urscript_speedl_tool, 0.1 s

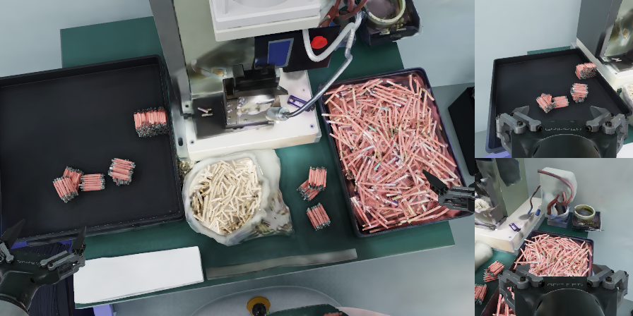R 359 843 265, -37 57 73, 90 0 45, 102. L -300 847 153, 11 59 80, 99 -2 -12, 102. Camera 1012, 0 95 30, 100 0 0

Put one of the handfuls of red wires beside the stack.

speedl(in_tool([0.000, 0.000, 0.000, 0.00, 0.00, 0.00]), a=5) # right
rq_move(0) # right
speedl(in_tool([0.032, -0.051, 0.046, -0.14, -0.09, 0.06]), a=5) # left
rq_move(0) # left
